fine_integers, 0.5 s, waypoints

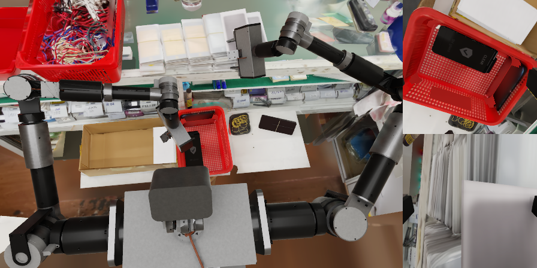R 555 -172 448, 53 33 -78, 80 11 59, 81. L 322 37 291, 7 1 -100, 88 47 7, 82. Camera -33 -34 1250, 36 -2 -93, -7 -100 -1
55518,-17164,44795,17374,21639,9233,8140,32189,3693,29113,15843,26422,670,8200

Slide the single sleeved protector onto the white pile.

55738,-16117,44605,17492,21674,9181,8165,32176,3492,28932,15889,26374,598,8197
